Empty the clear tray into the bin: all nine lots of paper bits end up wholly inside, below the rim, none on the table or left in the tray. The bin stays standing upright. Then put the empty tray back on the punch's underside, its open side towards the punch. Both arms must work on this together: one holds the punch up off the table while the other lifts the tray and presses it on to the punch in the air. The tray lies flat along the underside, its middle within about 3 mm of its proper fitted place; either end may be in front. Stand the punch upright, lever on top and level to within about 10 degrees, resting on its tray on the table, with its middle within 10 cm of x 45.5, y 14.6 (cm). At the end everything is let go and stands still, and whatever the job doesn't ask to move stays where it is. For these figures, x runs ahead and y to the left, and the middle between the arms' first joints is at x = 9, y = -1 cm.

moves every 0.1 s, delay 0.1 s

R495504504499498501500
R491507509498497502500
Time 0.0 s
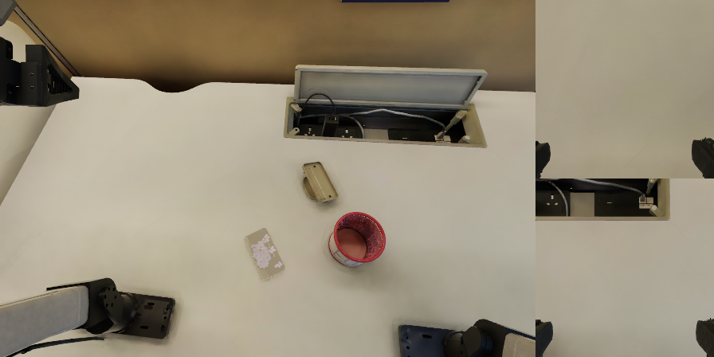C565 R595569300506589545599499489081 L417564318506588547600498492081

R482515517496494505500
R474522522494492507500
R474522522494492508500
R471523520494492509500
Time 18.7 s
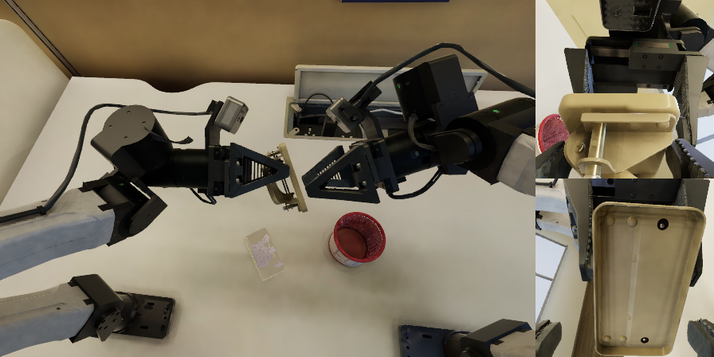C565 R508582287404519478504584555071 L501582293600503495500412452051

R514507492496497496500 L504512531486491510490
R506508487496496494500 L504517539483488513490
R497514483497494489500 L501524542479487515490
R492521483498493483500 L499529540478486516490
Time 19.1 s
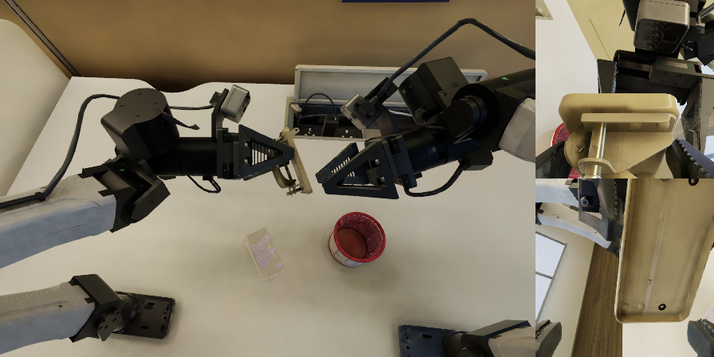C565 R512582287405520476504584554071 L503583301599511503511408462051

R488529480500492477500 L496532537477487517490
R489534481501493474500 L494533535477487517490
R491536482502495471500 L491532532477487517490
R494536485504497470500 L488533529477487517490
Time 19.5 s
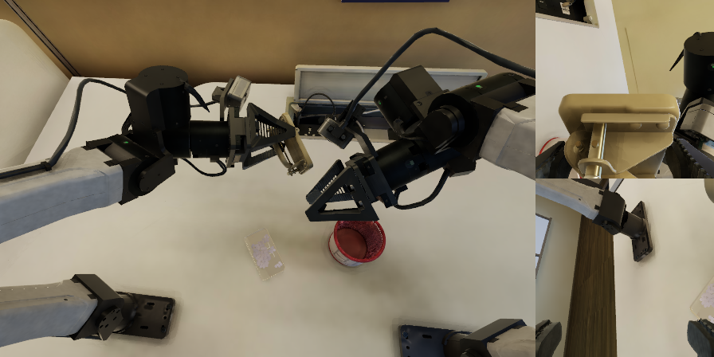C565 R508589279413536467513582555071 L502590313596527513529406483051

R496535487506498470500 L486533525476487518490
R498533489508500470500 L484533523476487518490
R499532491510501470500 L481533519476487518490
R501531494512503470500 L479533516476488518490
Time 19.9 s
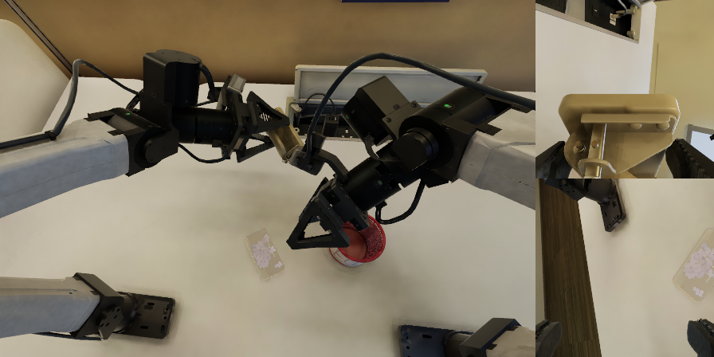C565 R504598273427558465530574560071 L498597321588544518544410506051

R502529497514505472500 L476533512476488518490
R503527501516507473500 L475532510476488518490
R503523503518508474500 L472531505476489519490
R502521506520510476500 L471530502475489519490
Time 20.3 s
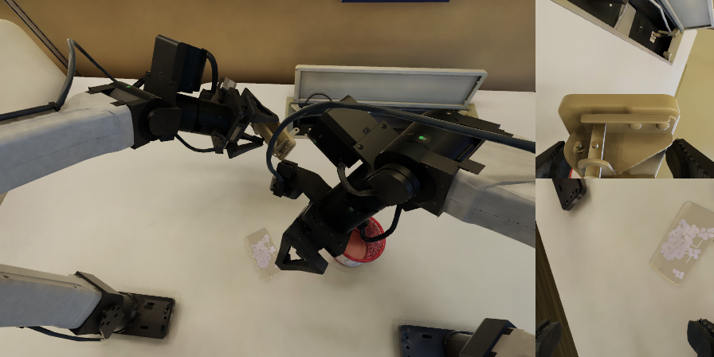C565 R502605269444578473545557569071 L493604327577561519555422528051

R501521509522512478500 L469528498474489519490
R500523512524513481500 L467527494474489519490
R498528515526515484500 L465525490473490520490
R495532518527516487500 L464524487473490520490
